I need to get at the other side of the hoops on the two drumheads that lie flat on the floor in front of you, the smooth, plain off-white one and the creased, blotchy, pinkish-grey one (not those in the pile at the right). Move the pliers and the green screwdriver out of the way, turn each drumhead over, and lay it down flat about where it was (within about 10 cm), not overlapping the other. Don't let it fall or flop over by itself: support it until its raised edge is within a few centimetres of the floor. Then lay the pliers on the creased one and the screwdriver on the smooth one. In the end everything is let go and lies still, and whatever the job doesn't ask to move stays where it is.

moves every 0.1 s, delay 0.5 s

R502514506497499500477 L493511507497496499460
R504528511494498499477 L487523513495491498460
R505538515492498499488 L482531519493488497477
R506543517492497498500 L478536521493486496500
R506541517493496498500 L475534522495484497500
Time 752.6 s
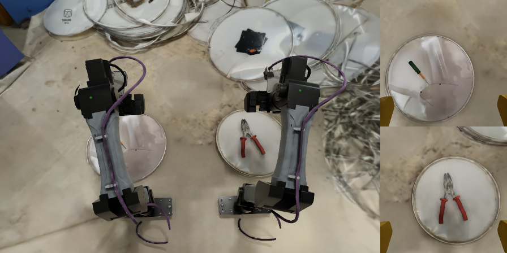C562 R564665357495589545600504503093 L447663354497587548600501505093

R506539515494496497500 L476532520496484498500
R506540513494495496500 L476533518496484498500
R505543510494495496500 L475535517496484498500
R504542508493495496500 L475536514495484498500
R504542506493495496500 L475537512495484498500
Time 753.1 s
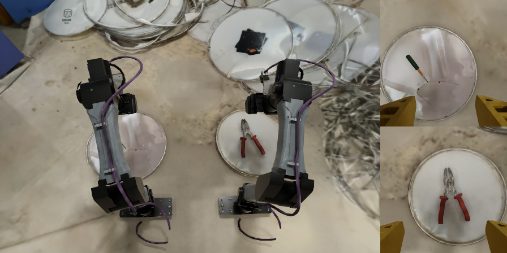C562 R565677360494593536600505504070 L443673358497592539599498514051

R504542504493495496500 L475538510495483499500
R503541502493495497500 L476538508495484499500
R503537500494495497500 L476539505494483499500
R502534499494495497500 L476541504494483499500
R502530497495495497500 L478540501494484499500
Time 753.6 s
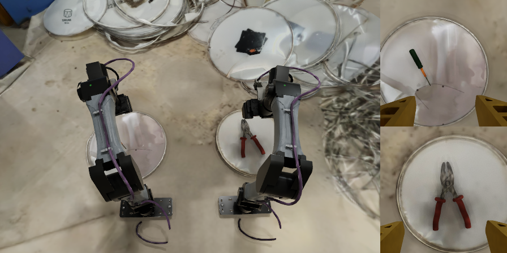C562 R566695364494596526600504508070 L434689362494596529594496533051

R501526496495496497500 L480538499494485500500
R501522496495496497500 L482532498495486500500
R500518496496497498500 L484527498496488500500
R500516495496497498500 L486523497497490500500
R500513494496497498500 L489520496497491500500
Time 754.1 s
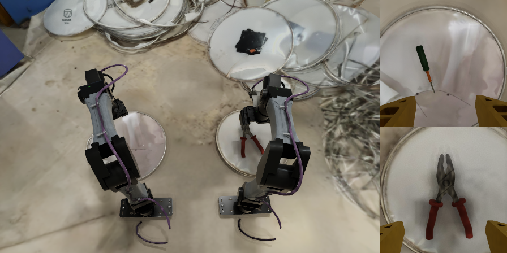C562 R566708364494598519599504511070 L428703363493598519587496549051

R500511494496498498500 L491518496497493500500
R500510495496498498500 L492516496497494501500
R500510494496498499500 L492515495496494501500
R500510494495498499500 L492515494496494500500
R500509493495498499500 L493512495497495500500
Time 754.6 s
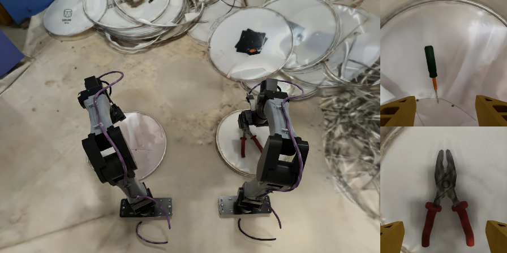C562 R567714364495599516599503513070 L423713363493599513580498560051

R500508493496498499500 L493513494496495500500
R500506493496498499500 L494513494496495500500
R500506493496498499500 L494512494496496500500
R500506494496498499500 L495510494497496500500
R500505494496498499500 L496508494497497500500
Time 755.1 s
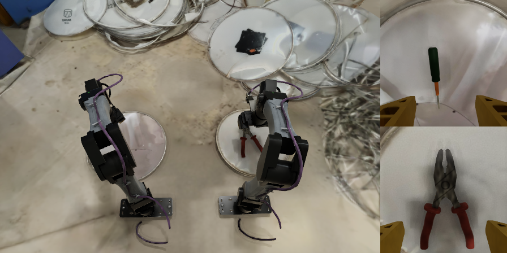C562 R567716364495599516599503513070 L422717362492599511577499564051

R500505494496499499500 L496507494497497500500
R500505494496499499500 L496507494497498500500
R500505494496499499500 L496507494497498500500
R500505494496499499500 L497507494497498500500
R500505494496499499500 L497507495497498500500
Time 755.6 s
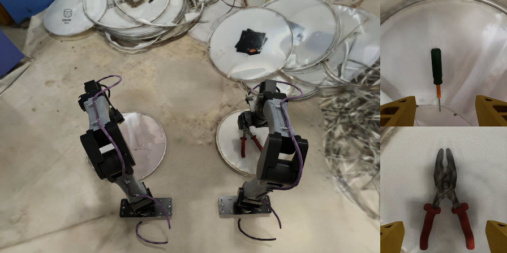C562 R567716364495599515599503514070 L421719362492599510575499566051

R500505494497499499500 L497507494497498500500
R499504494497499499500 L497507494497498500500
R499502495 L497507495497498500500
R499502496 L497507495497498500500
R499501497 L497507495497498500500
R499501497 L497507495497498500500
R499501497 L497507495497498500500
R499501497 L497506495498498500500
